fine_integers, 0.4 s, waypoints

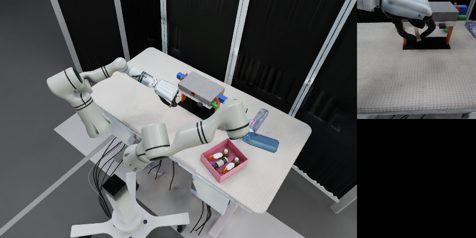R 486 -245 179, 99 0 -10, -10 10 -99, 63, tips -20 86 122, -33 139 137, -29 87 77, -41 86 60, -60 81 54. L 352 17 165, -16 -21 -96, 8 -98 20, 11, tips 14 97 106, 40 108 134, 36 84 80, 49 85 63, 64 81 53. Camera -328 -574 1150, 50 40 -77, 63 -78 0
48563,-24513,17932,-12025,13330,-10889,6346,-2001,8619,12202,-3259,13929,13654,-2862,8694,7745,-4087,8600,6008,-5990,8093,5437,35246,1663,16506,29217,954,-2492,1132,1443,9669,10562,4016,10814,13443,3556,8428,8049,4855,8529,6338,6422,8112,5326

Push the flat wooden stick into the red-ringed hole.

49987,-26604,17296,-11955,12640,-11624,6969,-1972,8729,12105,-3261,13886,13654,-2862,8694,7745,-4087,8600,6008,-5990,8093,5437,36699,-1208,17402,29141,32,-2523,0,1445,9668,10568,4015,10808,13440,3556,8428,8049,4855,8529,6338,6422,8112,5326
